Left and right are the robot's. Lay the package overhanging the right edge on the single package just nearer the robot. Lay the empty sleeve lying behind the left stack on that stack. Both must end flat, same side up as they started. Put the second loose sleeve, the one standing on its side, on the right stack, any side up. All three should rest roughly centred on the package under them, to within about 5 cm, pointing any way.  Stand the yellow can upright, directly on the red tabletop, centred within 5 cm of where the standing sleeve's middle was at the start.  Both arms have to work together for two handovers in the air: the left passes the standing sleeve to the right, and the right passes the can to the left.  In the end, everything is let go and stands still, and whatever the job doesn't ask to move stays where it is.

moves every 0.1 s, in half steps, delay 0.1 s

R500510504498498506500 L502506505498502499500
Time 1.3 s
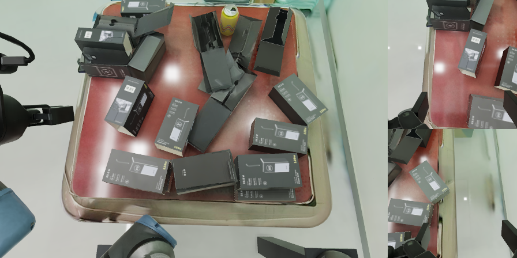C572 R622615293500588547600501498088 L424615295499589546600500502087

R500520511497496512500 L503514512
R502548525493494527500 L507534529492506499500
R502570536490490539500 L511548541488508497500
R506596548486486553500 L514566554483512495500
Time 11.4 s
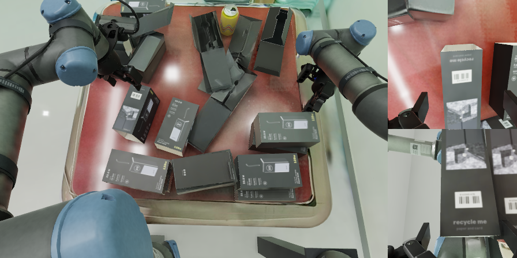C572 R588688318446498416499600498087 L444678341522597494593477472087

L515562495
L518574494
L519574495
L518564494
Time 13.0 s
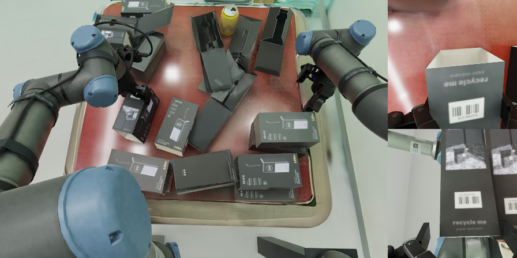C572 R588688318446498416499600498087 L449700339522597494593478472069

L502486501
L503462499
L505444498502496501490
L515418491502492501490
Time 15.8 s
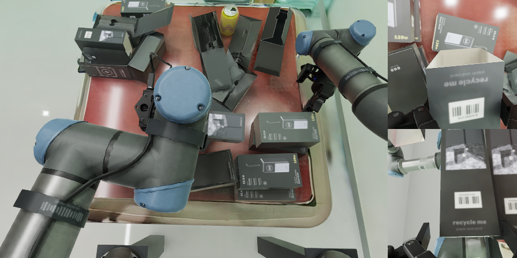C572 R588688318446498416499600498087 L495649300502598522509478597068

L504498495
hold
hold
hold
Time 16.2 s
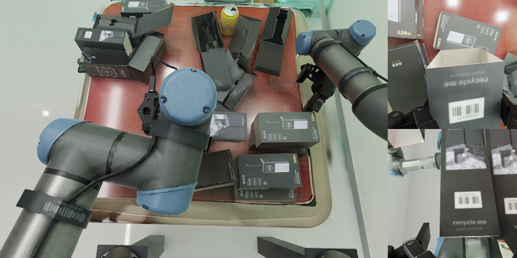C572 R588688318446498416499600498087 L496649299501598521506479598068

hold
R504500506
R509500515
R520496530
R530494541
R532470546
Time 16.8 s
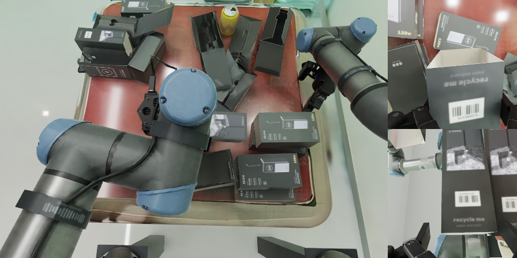C572 R590688321446498416499600498087 L496649299501598521506479598068

R530446543
R518408529
R510390517504500500500
R488390497517502501500
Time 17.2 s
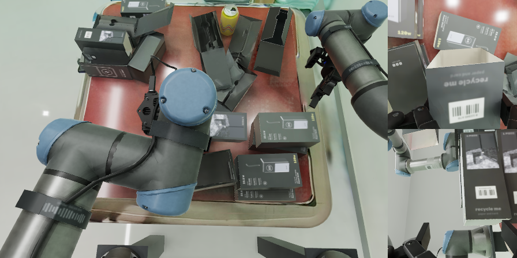C572 R594677328446498416499600498087 L496649299501598521506479598068

R473400486530502502500
R444424468547504502500
R430440461558504503500
R418454452565506501500
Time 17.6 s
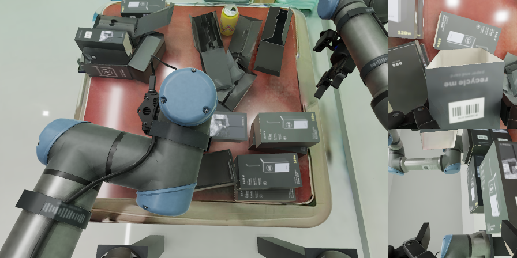C572 R588661325444514418498598519087 L496649299501598521506479598068

R417456454565506501500
R416456451566506502500
R416454453566504502500
R416456453566504502500
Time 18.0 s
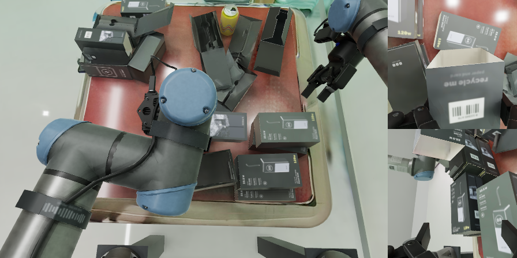C572 R575655318442542430498585553087 L496649299501598521506479598068

R416456453565506501500
R416456451566506502500
R418454452566506502500
R417456454566504502500
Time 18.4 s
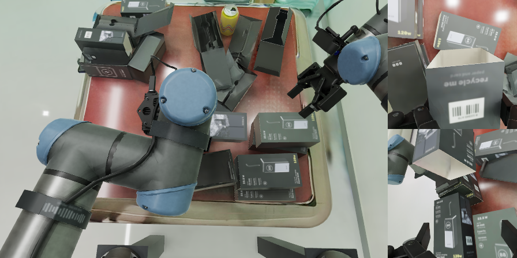C572 R557646309439568459500551586087 L496649299501598521506479598068

R419456455565506501500
R417456454565506501500
R417454454566506502500
R425458457560504502500
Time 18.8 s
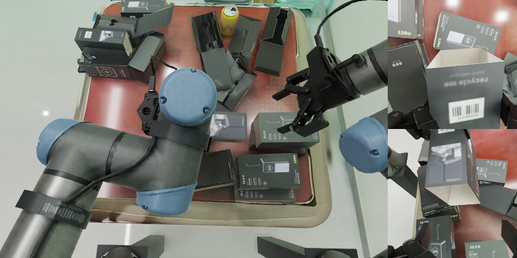C572 R544639302438577488503517598087 L496649299501598521506479598068

R433462463553504503500
R454474474536502502500
R468482482525502502500
R488492493511502500500
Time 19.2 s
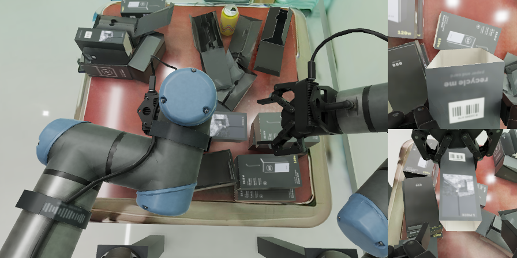C572 R531632295437576516505483598087 L496649299501598521506479598068

R495496496
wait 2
R496508500
R490516502
R475532507
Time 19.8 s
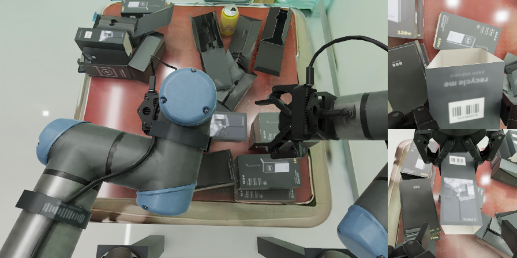C572 R529632294437575520506478597087 L496649299501598521506479598068

R466542509
R459550511
R459550511
R465544511
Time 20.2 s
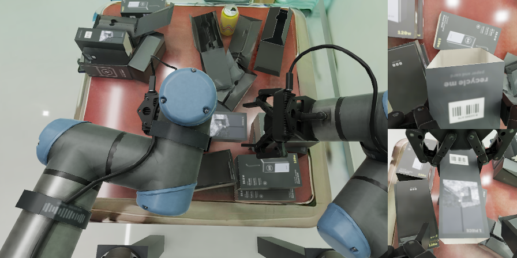C572 R524638295437575520506478597087 L496649299501598521506479598068

R469538511
R479526508
R483520504
R492510503
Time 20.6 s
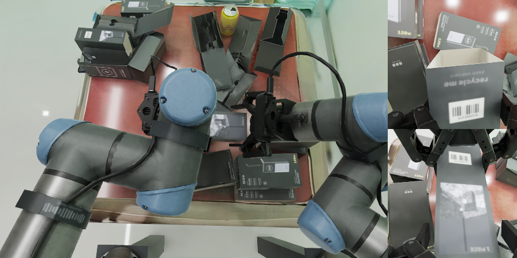C572 R518645297437575520506478597087 L496649299501598521506479598068

R495506502
R499502502500500500460
R499500502500500500460
R500500500500500500460
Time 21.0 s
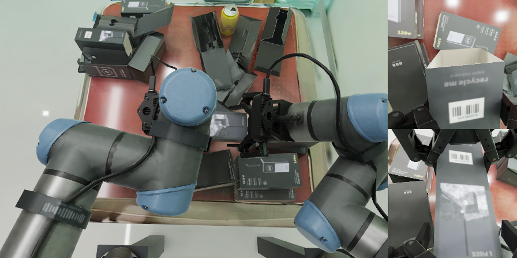C572 R517646297437575520506478597079 L496649299501598521506479598068

R500500500500500500460
R500500500500500500460
R500500500500500500460
R500500500500500500460
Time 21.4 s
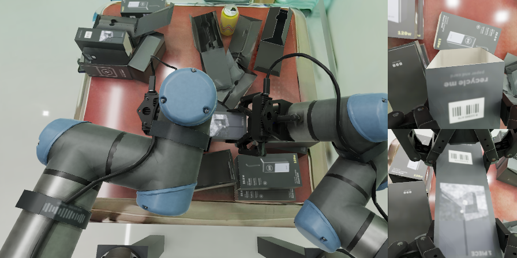C572 R517646298437575520506478597069 L496649299501598521506479598068

hold
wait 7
L502498501501500498519
L502498501501500498519
L502498501501500498519
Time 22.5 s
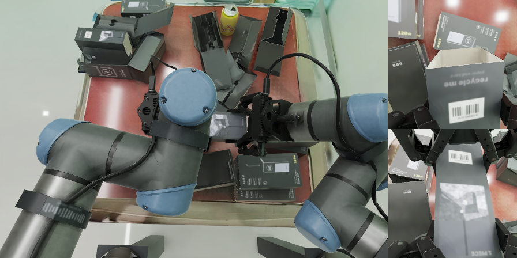C572 R517646298437575520506478597069 L496649299501598521506479598068

L499500502500500500515
L498492499
L499484497
L498464495
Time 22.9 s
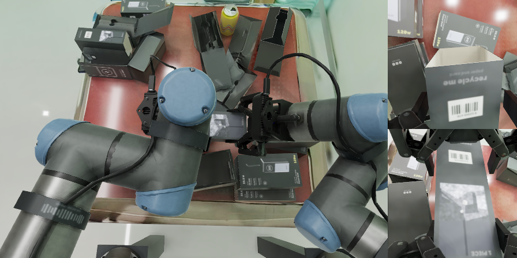C572 R517646298437575520506478597069 L496648299502598522506478597087

L499448493499496502500
R509502495 L493442510496486505492
R517502492 L491448527491476507492
R544506479 L485468561485462511488
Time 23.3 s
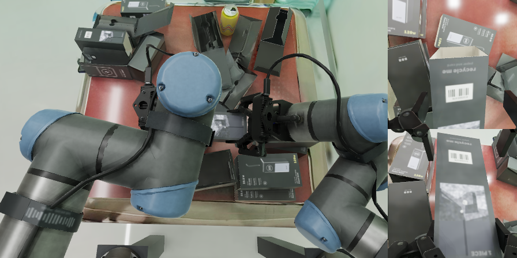C572 R518647297437575520506478597069 L495639300499598520501480598083

R562508472 L483482580482452512495
R584510460 L482494599479442515490
R590512456 L480496602477440514494
R598512453 L480510602476440516487
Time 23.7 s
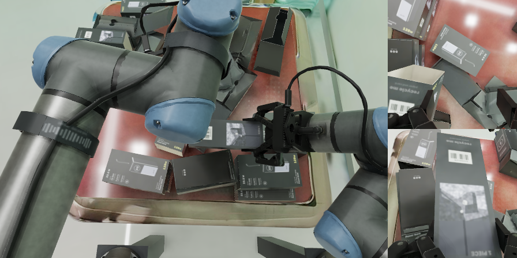C572 R529648291437575520506478597069 L492635314487599506472490596072

R598514453 L479522600479442515492
R598512453 L482550594479446515485
R598512453 L481570590479448513491
R595514456 L484596584479450513485
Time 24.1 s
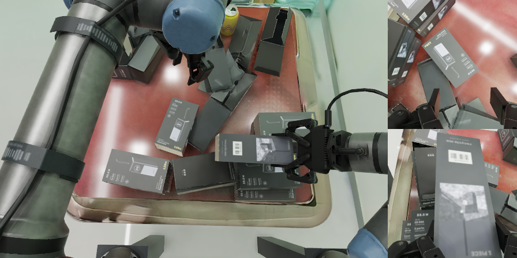C572 R545651284437575520506478597069 L489638330480597489444498583062

R592518457 L484606584481452514492
R573528466 L484614583481452514485
R557534472 L484614583481452514492
R530536487 L485612576482454512490
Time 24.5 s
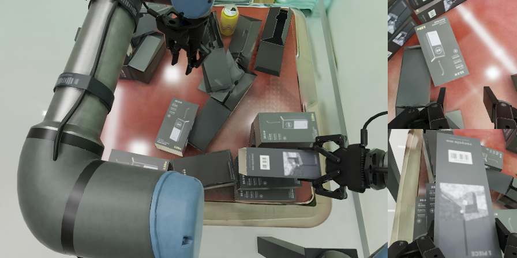C572 R562655275437575520506478597069 L486659347479592468419501558043

R516534494 L486610570483456510500
R503524499 L485604541486466507500
R503516499 L483600519491476507500
R500504500500500500519 L485584489494488504500
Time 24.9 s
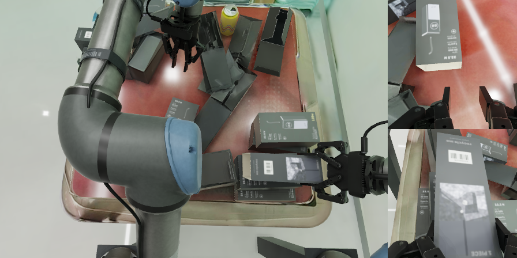C572 R565660274437575520506478597069 L484678358483587455407501536036

R500502500500500500519 L485574479497494501500
R500500500500500500519 L490550476
R500500500500500500515 L492530483
L497512492
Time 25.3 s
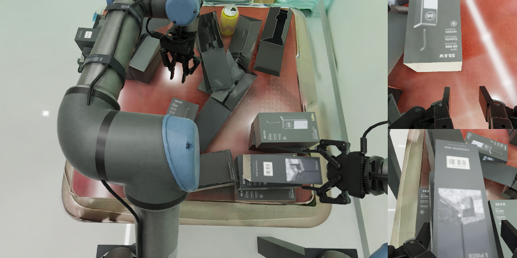C572 R565661274437575520506478597087 L482690355484587452405501532036

L498506495
hold
hold
R504494500 L497504497
R510488498 L497510492
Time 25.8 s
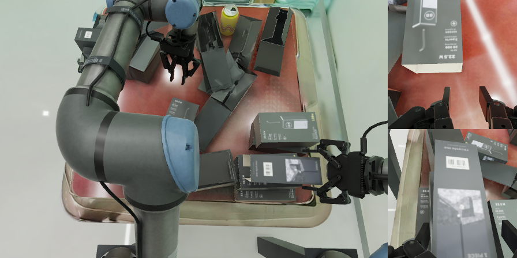C572 R565661274437575520506479598088 L481692354484587452405501532036

R522470499 L494526482
R530458500 L491538475
R529450528502506501500 L490550467
R521450552502512501500 L488554467
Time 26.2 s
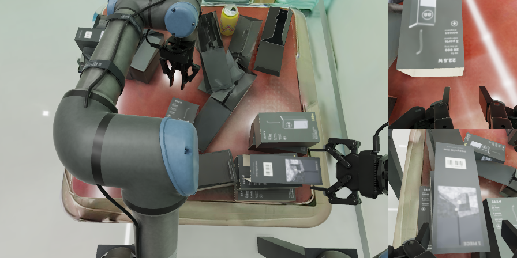C572 R569656274437575520506479598088 L481697351484587452405501532036

R505458596500520500500 L489552469
R495462620500524500500 L488548471
R482480640498526499500 L489540474
R477490640498526499500 L489536474
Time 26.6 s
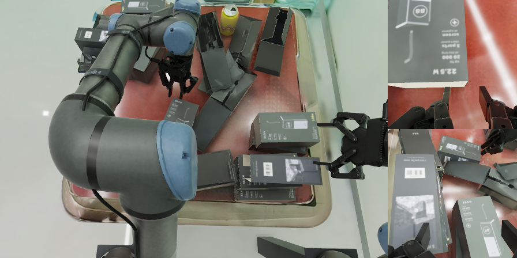C572 R570648291439575528518479596088 L479706345484587452405501532036

R470510642494526499500 L492528479
R467518640494526499500 L493522482
R465528639491526501500 L494514489
R465528639491524501500 L495508491
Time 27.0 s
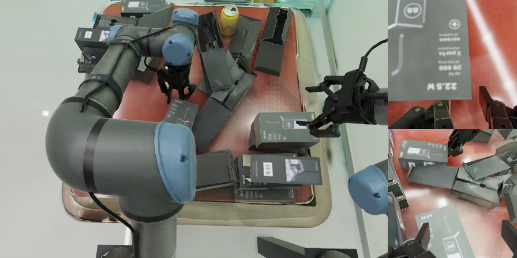C572 R564650316445576534533482593088 L478711341484587452405501532036

R465530639491524501500 L497504497500502500463
R464530641492526499500 L498502499499502502463
R464532641492526499500 L499500502499502502464
R464530641491526501500 L500500500500500500480
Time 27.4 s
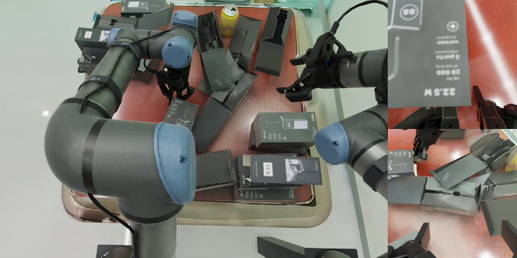C572 R558656342451578538548487587088 L477711340484587453406500533013

R465530639493526501500 L501504498500500500495
R465530639493526501500
R465532639491526501500 L499496497
R465532639491524501500 L499490497
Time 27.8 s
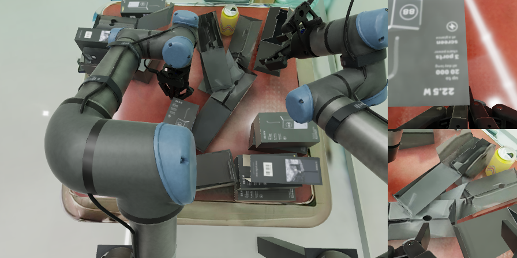C572 R551661367457580542561492579088 L477711340483587453406500533001

R465532639491526501500 L496468494
R463532639492526499500 L494450493
R463532639491526501500 L493418491
R463532639491524501500 L491400490
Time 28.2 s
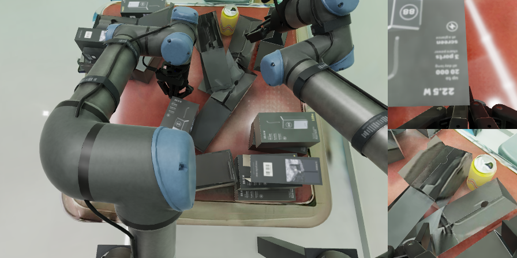C572 R546666389463582543572496569088 L477707339483586452406500533001

R468530626491522501500 L491376490
R476528614492522499500 L491368490
R484520578496516500500 L493374491
R488514554498510499500 L493386491
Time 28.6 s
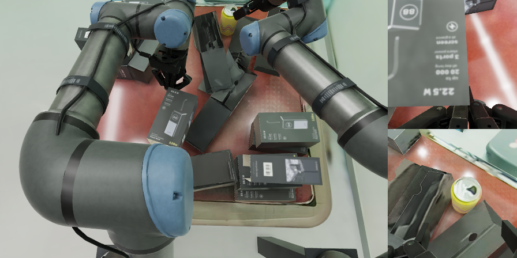C572 R539672415470585544582500557088 L475684337483586452406500533001

R493506521 L495420496
R497502512 L497446497
L498478499
L498490499
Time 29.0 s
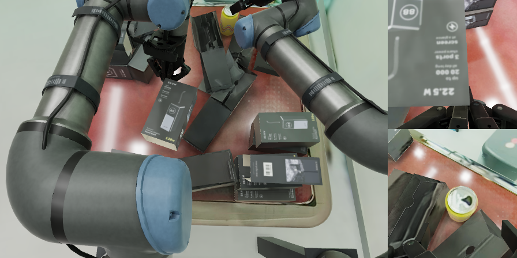C572 R538673419471585544584500555088 L475670336483586453406500533001

hold
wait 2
R498508504 L494500493500494500499
R494516508 L489500485500488500499
R488534519 L477500462500470500499
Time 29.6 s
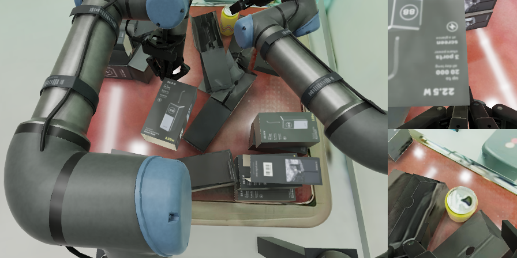C572 R538674420471585544584500555088 L474669335484586452405500532001

R482546527 L469500445500458500499
R479560534 L458500426500444500499
R476562536 L455500418500440500499
R477560534 L452500412500434500499
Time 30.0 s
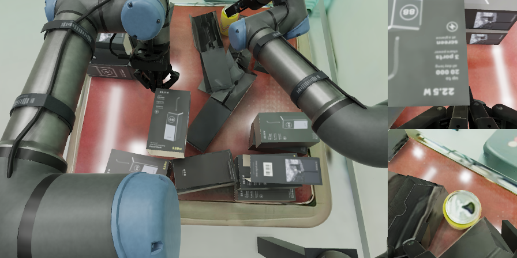C572 R535681424471585544584500555088 L469669327495586450400500510001

R479554530 L452500412500434500499
R483546525 L452502414500434500499
R484540522 L450502413500436500499
R489530515 L452502414500434500499
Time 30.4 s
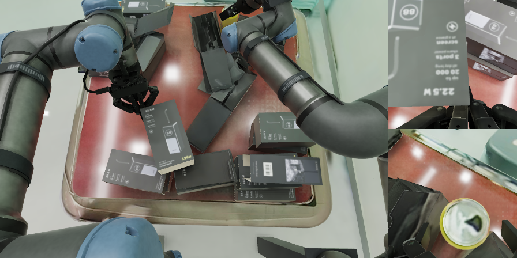C572 R531692430471585544584500555088 L459669309518587453407500464001

R491522511 L452500414500434500499
R495512507 L452500414500434500499
R497506503 L450500413500434500499
R499502502500500500460 L450502413500434500499
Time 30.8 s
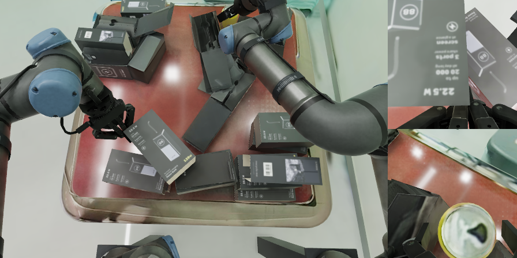C572 R530696432471585544584500555088 L450669293536587465430500429001

R500500500500500500460 L451502416500434500499
R500500500500500500460 L451502416500436500499
R500500500500500500460 L451502416500434500499
R500500500500500500460 L451504421498438499499
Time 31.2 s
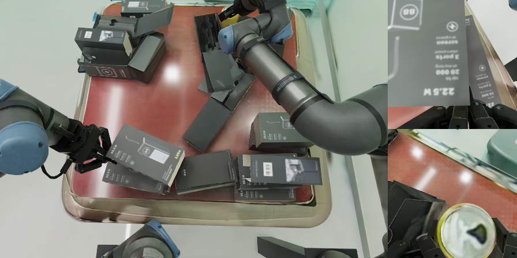C572 R530696432471585544584500555067 L441669278547587482464500407001

R500500500500500500460 L455506427498442499499
R500500500500500500460 L467512445500458500499
L476520459500468500499
L491526481501486498499
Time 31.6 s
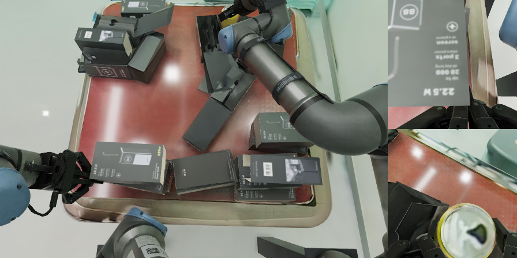C572 R530696432471585544584500555067 L433671265550587498497500400001

L495528491501494498499
L501522498
L500516500
L502508501498500499530
